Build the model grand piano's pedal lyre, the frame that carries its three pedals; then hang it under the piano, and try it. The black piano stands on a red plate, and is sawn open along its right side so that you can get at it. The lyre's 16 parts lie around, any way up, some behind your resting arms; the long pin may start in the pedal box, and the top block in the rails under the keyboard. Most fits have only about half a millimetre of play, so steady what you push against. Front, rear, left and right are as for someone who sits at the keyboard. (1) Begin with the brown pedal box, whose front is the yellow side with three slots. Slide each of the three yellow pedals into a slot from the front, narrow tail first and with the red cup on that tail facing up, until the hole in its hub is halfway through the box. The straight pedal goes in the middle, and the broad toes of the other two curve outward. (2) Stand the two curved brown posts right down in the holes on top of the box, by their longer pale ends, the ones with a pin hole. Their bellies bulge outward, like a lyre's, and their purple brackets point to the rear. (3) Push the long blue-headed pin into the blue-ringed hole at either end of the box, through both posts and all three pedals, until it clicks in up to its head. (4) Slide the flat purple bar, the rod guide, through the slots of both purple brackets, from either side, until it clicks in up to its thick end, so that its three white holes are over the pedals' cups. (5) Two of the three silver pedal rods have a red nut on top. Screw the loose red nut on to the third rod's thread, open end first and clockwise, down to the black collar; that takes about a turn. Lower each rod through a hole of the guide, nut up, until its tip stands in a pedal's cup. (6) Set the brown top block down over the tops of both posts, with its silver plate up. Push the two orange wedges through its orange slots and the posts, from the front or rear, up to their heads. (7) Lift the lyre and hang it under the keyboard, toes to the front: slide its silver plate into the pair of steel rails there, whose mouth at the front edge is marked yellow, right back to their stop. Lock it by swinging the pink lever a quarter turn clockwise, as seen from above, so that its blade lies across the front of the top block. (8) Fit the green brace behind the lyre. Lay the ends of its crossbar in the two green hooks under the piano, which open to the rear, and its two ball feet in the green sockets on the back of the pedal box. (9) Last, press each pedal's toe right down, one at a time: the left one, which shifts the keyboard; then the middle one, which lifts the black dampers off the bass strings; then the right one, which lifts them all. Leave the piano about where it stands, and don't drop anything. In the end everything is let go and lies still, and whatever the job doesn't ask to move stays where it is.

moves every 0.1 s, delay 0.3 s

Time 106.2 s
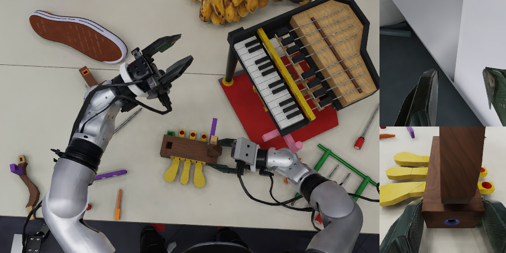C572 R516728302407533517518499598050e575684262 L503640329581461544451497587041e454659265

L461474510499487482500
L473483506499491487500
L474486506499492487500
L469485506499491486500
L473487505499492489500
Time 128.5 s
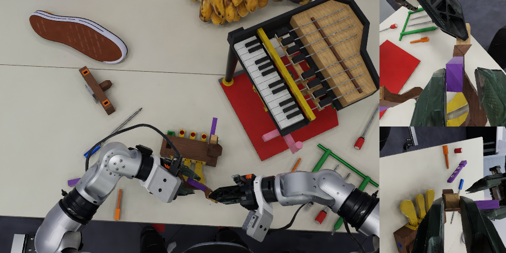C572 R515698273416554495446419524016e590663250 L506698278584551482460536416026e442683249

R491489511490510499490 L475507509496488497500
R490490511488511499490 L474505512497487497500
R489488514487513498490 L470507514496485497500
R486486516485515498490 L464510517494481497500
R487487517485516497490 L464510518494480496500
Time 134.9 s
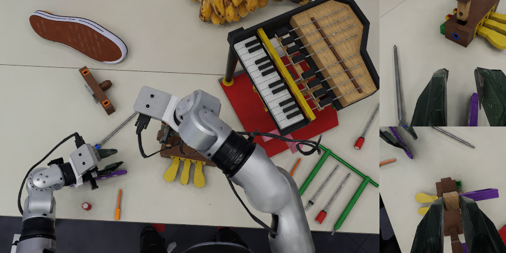C572 R491687307460591514533499594015e534647269 L465717298580543541544503410026e437684235

R499502500
R499502499
R500504499
R500506499
R500507499
R499507500
R499505500
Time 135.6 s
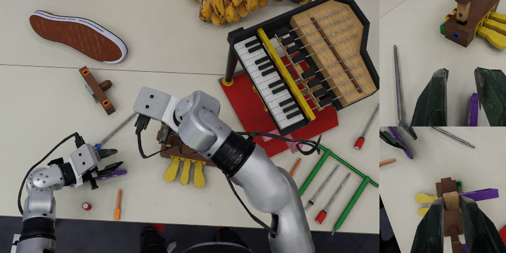C572 R491688307460591515533499594015e534647269 L465717298580543541544503410026e437684235

R499503499
R499502499
hold
hold
hold
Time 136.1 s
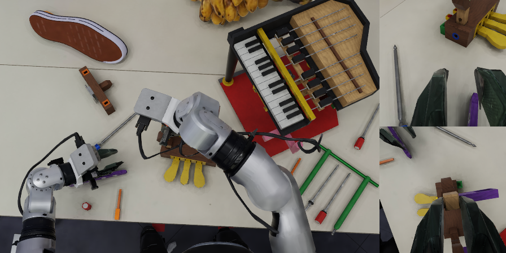C572 R491690307460591515533499594015e535648269 L465717298580543541544503410026e437684235

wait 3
R500504500
R500509501
R500512500
R500511500
R500507500
R499506500
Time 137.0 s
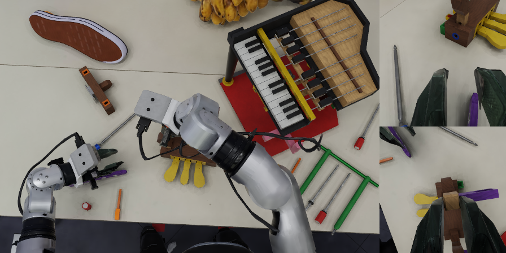C572 R491692307460591514533500594015e535649270 L465717298580543541544503410026e437684235

R499506500
R499506500
R499506500
R500504500
R500503500
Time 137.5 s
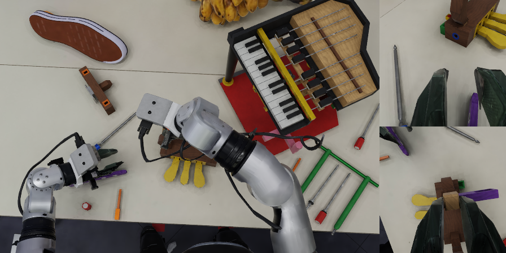C572 R491696307460591514533500594015e537652271 L465717298580543541544503410026e437684235

R500502500
R500500500
hold
hold
hold
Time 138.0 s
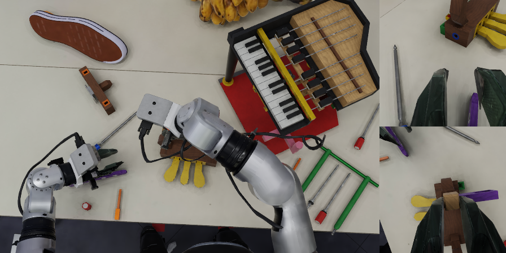C572 R491696307460590515533500594015e537652271 L465717298580543541544503410026e437684235

hold
hold
hold
hold
R500500500500501499514 L494501501496498506500
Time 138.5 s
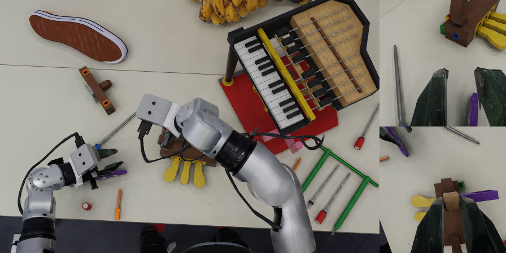C572 R491696307460590514533500594015e537652271 L465717298580543541544503410026e437683236

R500500500500501500512 L488502503491496511500
R501500500500501500509 L485503504488494514518
L486505504487493514518
R503489500 L485506503487493515510
R505479499500499501500 L485507503487493515500
R507473498 L483507502487493516500
R508474498 L482508501486492516500
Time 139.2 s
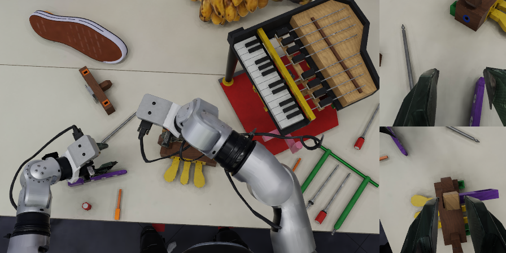C572 R491696307461591515534500594026e537651271 L460717300568562539550500413042e436678237

R506484499 L482506502486492516500
R504494501 L481508501486492516500
R503499502 L482508501486493516500
R502499502 L481508500486492517500
R502499502 L481507501487492516500
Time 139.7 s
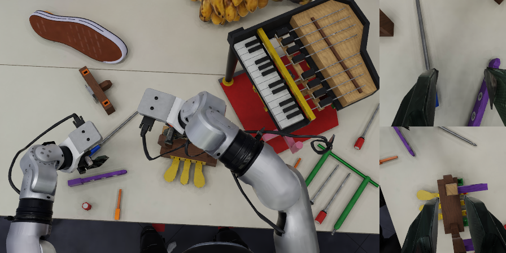C572 R493687306459590514532500595026e538646269 L453718303548582533558499419043e437673243

R502499502 L483506500488493514500
R501499502 L485505500490494512500
L490504499494496507500
L491503500495497507500
L492501501494497507500
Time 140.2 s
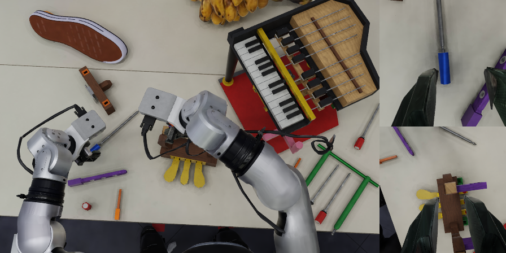C572 R493687306460590514533500595026e538646269 L447720304525595520565499424043e441672251

L491501503493497509500
L490502502494496509500
L491502500496497506500
L495500500498499503500
hold
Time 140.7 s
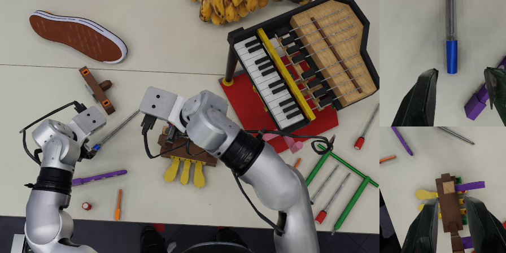C572 R494687307460590514533500594026e538646269 L444721304514598513569499427043e444671255

L500498502
L501498502
L501498502
hold
hold
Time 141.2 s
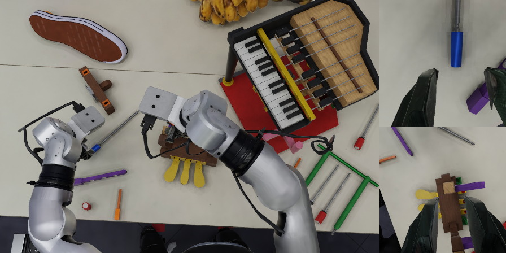C572 R494687307460590514533500594026e538646269 L442722304511599510570500429043e445671257

hold
hold
L501510501
L502517501
L502520501
L502516501
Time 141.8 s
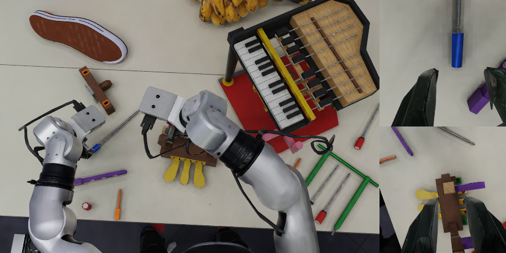C572 R494687307460590514533500594026e538646269 L442722304510599510570500428043e445672257

L502511501
L501509501
L501509501
L502509501
L502509500
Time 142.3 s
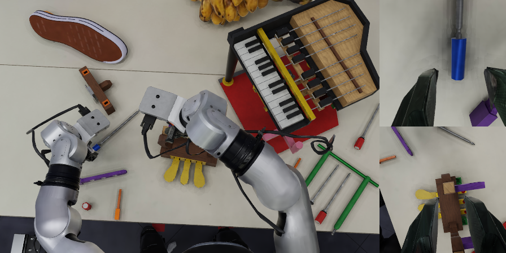C572 R494687307460590514533500594026e538646269 L443728305509599510570500428043e446675258

L501509500
L501509500
L501506501
L501503500
L501501500500499499460
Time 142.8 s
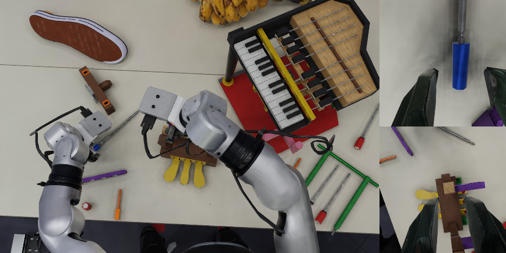C572 R494687307460590514533500594026e538646269 L443732305510599510570500428043e447676258

L501501500500499499460
L501501499500499499471
L501501500500500499487
L501500500500500499487
L500500499500500500487
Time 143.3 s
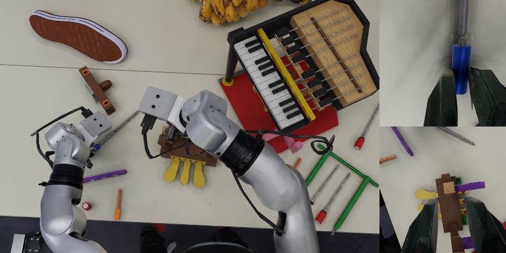C572 R494687307460590514533500594026e538646269 L443733305510599510570500429013e447677258

hold
hold
hold
hold
hold
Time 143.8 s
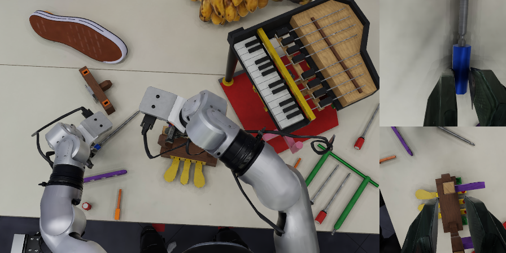C572 R494687307460590514533500594026e541647270 L443733305510599510570500429014e447676258

R508507493502499507500 L499485500
R515514486504498515500 L499470501
R508510480502496514500 L499474501
R500504470505493515517 L499489502504506503490
R503505468506494517517 L498499504508511504490
R506507471504495515510 L499498506509511503490
R501502467506493516500 L502496509510512502490
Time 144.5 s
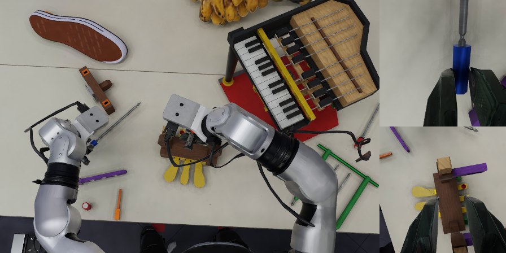C572 R500692305450585518535501594029e555655272 L443726305510599511570500429014e446673257

R503503466506494517500 L501496510511512502490
R507505467505496516500 L500497508510512502490
R504502465506495517500 L500496509510512502490
R506503465507495518500 L500495510511513502490
R506503468507495517500 L500496509510512502490
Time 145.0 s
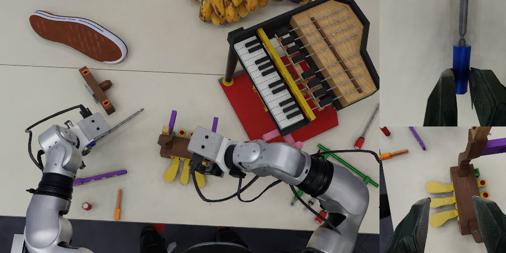C572 R506699293433572520532503595042e574668267 L441726306508597521558512419014e442674253

R507502469509495518500 L499495509511513502490
R509504469509495520500 L498494510513514502490
R507501476508496516500 L499494509511511502490
R506499484510495518500 L500494510511512502490
R511504489510495520500 L499494511513514503490
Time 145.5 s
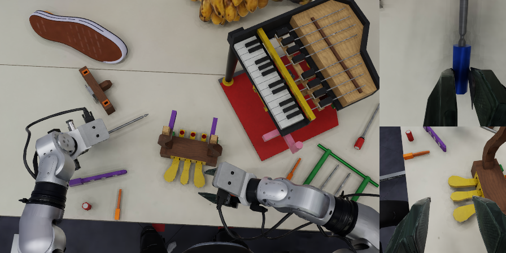C572 R513707277417551521529507596042e588679248 L440726309510594534540527412014e440674249

R519511504509496521500 L496495510514516504490
R520509520511496520500 L496495510514516504490
R515507520508497515500 L498495508511512503490
R515509522504498511500 L499496507510510502490
R513508527502498510500 L500498507510510502490
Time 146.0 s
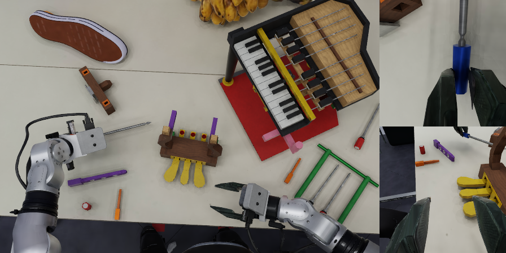C572 R518710277405522522523502597042e591686234 L440726312516587546520543412014e438675246

R514508534501499510500 L500499507510510502490
R512506523500500507500 L501499505507507502490
R511505522500501506500 L502500505506507502490
R509502522500500506500 L503502505507507501490
R508501526500501506500 L502503504507507501490
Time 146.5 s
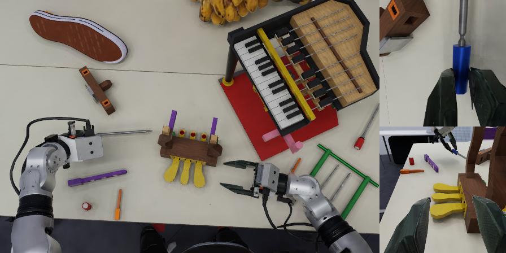C572 R523714288402508519519499598042e585695239 L439726314520582554507554416014e438676245

R509502522500501504500 L502502503506506501490
R507501517500501504500 L502502503504505501490
R506500512500501504500 L502502502503504501490
R504499506499501503500 L503503502504505501490
R503497502 L505503503505505501490
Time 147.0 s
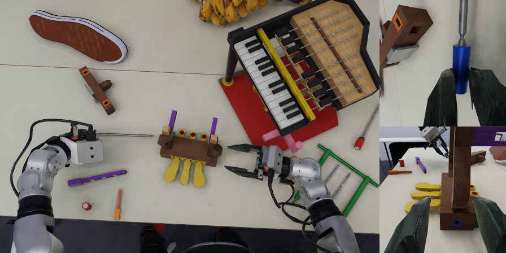C572 R525716298402503518518499598042e578698247 L441727316524577559498561421014e439678245

R501496500 L506505503505506501490
R501495500 L505505503505505501490
R500495500 L505506502505505501490
R500495499 L505504503505505501490
R500496499 L503503501503504501490
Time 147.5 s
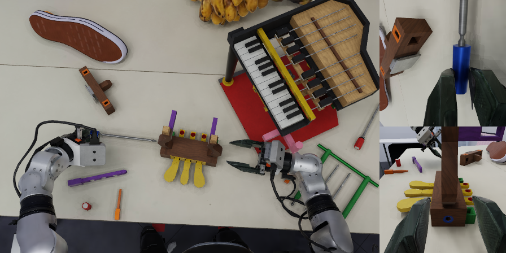C572 R527717301402502519519500598042e576699249 L442729316527574561491565425014e440679246

R500498499
hold
L501499502
L501499502
hold
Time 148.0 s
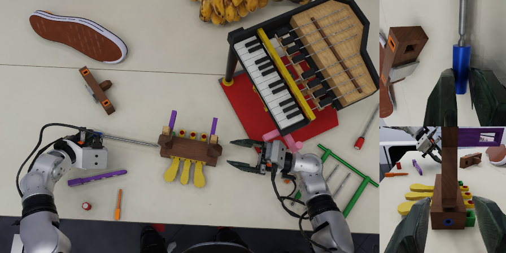C572 R527716301402500519519500598042e576699249 L444731317529572563486568428014e440681247

hold
hold
R492500502
R485500503
R482500503499500500500
R485501501
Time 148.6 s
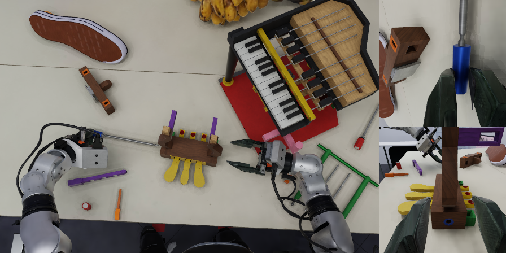C572 R527716301402500519519500598042e576699249 L444731317530572563486568428014e441681247

R488501501
R489501501
R490501501
R490501501
R490501501
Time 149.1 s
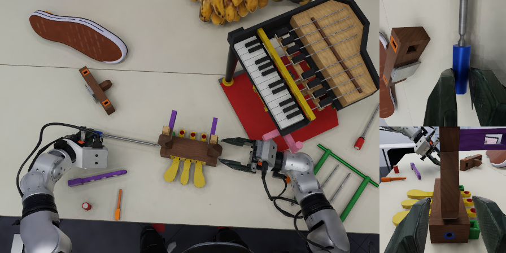C572 R521715302402499520520501598042e575700250 L444731317530572563486569428014e441681247

R489501501
R492501500
R495501499
R497500499
R498501499501499500460
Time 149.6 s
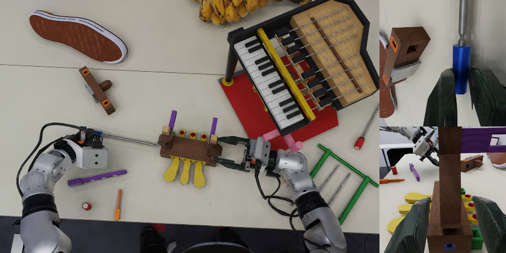C572 R518716303402499520520501598042e573700251 L444731317530572563486569428014e441681247

R498501499501499499460
R499501500501500499473
R500501500500500499484
R499501500500499500484
R500501500500500500484
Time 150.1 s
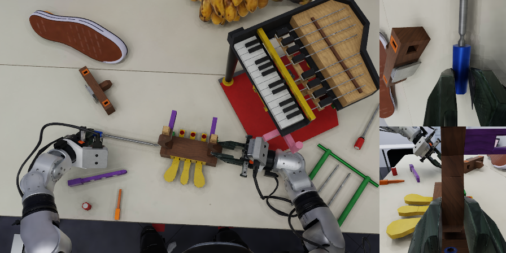C572 R517715302402499520520501598018e573700251 L444731317530572563486569428014e441681247

R500502500
R500502500
R500502500
hold
hold
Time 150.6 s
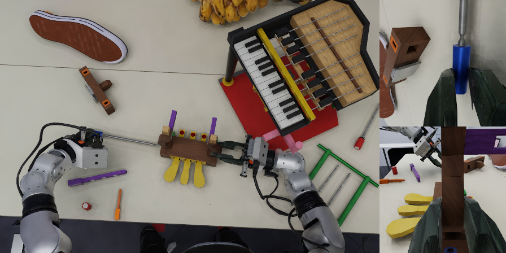C572 R517715302402499519519500598018e572700251 L444731317530572563486569428014e441681247

hold
L504499500
L507499499
L507499499
L502499499
L500499500
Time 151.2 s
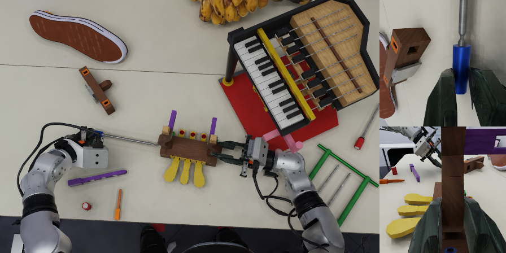C572 R517715302402499519519500598018e572700251 L445731317530572563486569429014e440681247

L500499499
L502499499
L505500498
L506499498
L505499499
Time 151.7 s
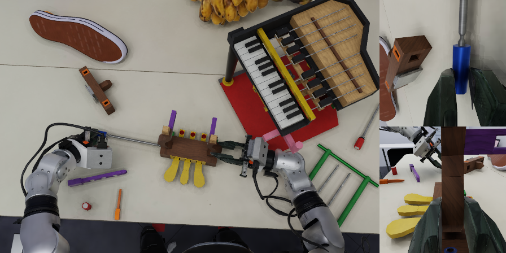C572 R517715302402499519519500598018e572700251 L447731317530572563486569429014e440680246

L503499499
hold
hold
hold
L507500498
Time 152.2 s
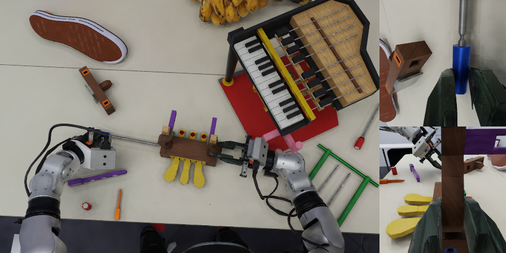C572 R517715302402499519519500598018e572700251 L448731317529572563486569429014e439680245

L514499498
L520499497
L524500497
L523500497
L523500497
L522499497
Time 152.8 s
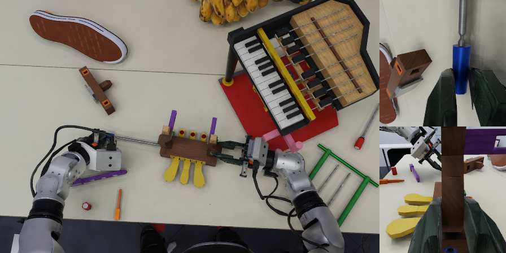C572 R517715302402499519519500598018e572700251 L452731316529572563486568428014e438680243

L522499496
L522499496
L522499497500500501490
L524499496
L530499495500503499490
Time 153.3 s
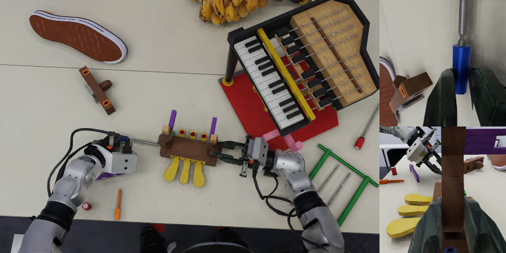C572 R517715303402499520520500598018e572700251 L461731314528572563487568428014e438680242

L530499496501503499490
L526499497
L527499497
L528499496
L528499496
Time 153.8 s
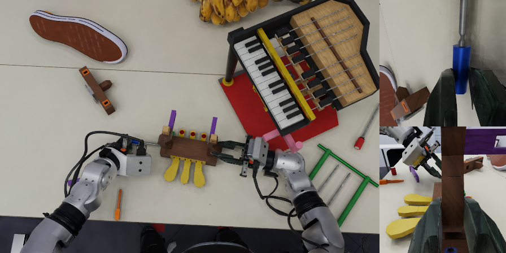C572 R517715303402499520520500598018e572700251 L468731312527573563488568427014e439682243

L529499495501503500490
R497498499501498502490 L527499495501503499490
R494496498501498505490 L522498496501503500490
R492495498502498507490 L520499497500503500490
R491493498502498508490 L519499497500503500490
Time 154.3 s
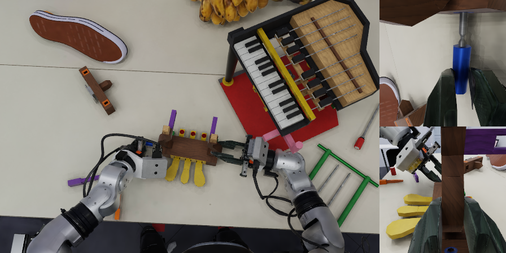C572 R517715303402498520520500598018e572700251 L477731311526572564488568428014e440684245

R493494498502498506490 L514499498
R495494498502498504490 L511499498501503499490
R495495498502498503490 L511499498501504499490
R495495498501498503490 L511499498501504499490
R495495498501498502490 L511499498501504499490
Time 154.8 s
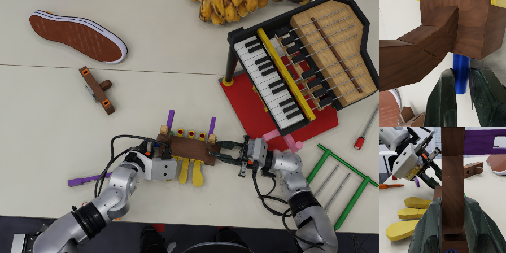C572 R516715303402492520520500598018e569702252 L481731310525573564488568427014e442686246

R495495498501498502490 L511499498501504499490
R495495498501498502490 L511499498501504498490
R498497499501498499490 L507499498500503498490
R500499499500499496490 L504499499
R501500499499500494490 L503499499
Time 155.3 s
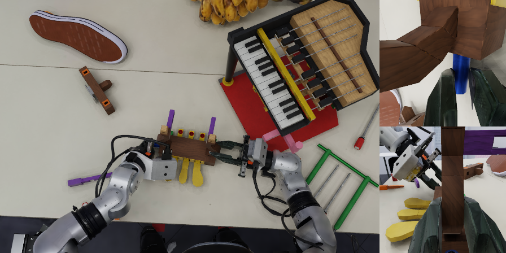C572 R516715303402492520520500598018e570702252 L481731310525573564487568428014e442686246

R503501500499501493490 L502499499
R503502501500500495490
R503502501500500497490
R502502502
R502501502
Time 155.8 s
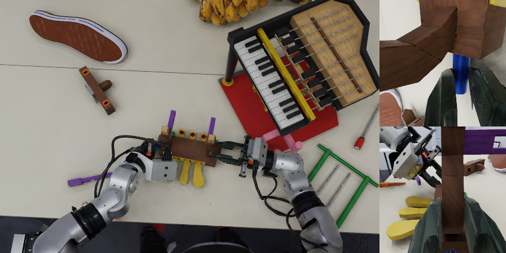C572 R516715302402497519519501598018e572701251 L482731310527572564486568428014e442686246

R502501502
R502501502
R502501502
R502501501
R502501501
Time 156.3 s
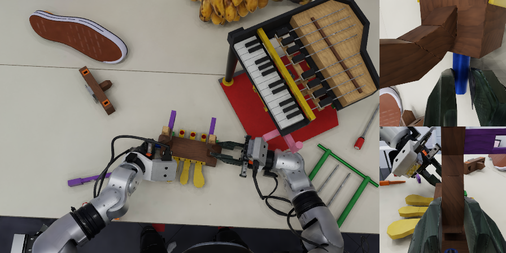C572 R516715302402498519519501598018e572700251 L482731310528572563486568428014e442686246

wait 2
L500499501501500500514
L500499501501500500512
L498500501501499501508
L490502503500496503500
L491502502500497502500
L494501502
L496501501
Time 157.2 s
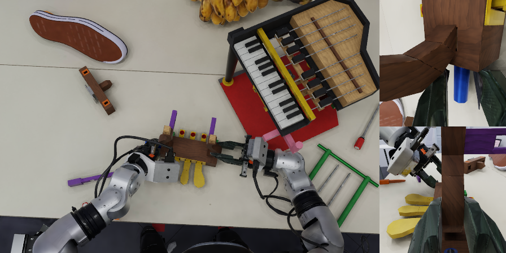C572 R517715302402499518518500598018e572700252 L484730309531571563486569429024e442686246

L497501500
L494493493
L491486487499499501500
L493480482
L498479481
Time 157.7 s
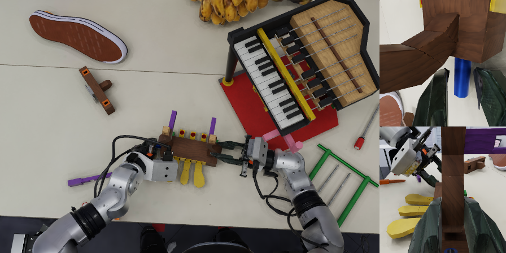C572 R517715302402499518518500598018e572700252 L483730310529572563486569429024e441686245

L485486488492496498500
L473492496486493497500
L477498500487494498500
L475498498487493497519
L469499495484492498519
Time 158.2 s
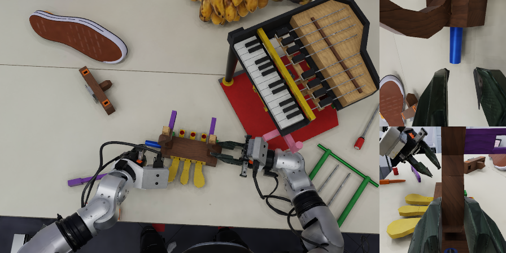C572 R517715302402499518518500598018e572700252 L476723304525575561487565425024e437679241

L474498495487493498510
L475498493487493498500
L470498489485492498500
L474497492488493498500
L473497489487492498500
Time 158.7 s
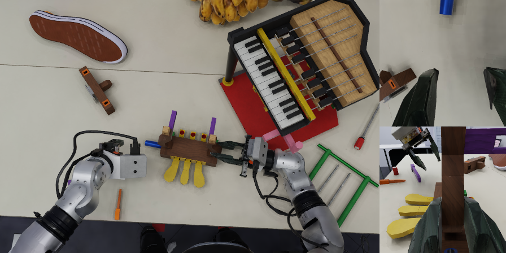C572 R517715302402499518518500598018e572700252 L463723302520587545497546411042e436673240

L470498485485492498500
L472497488488492498500
L472497485488493498500
L472497482487493498500
L471497482487492498500
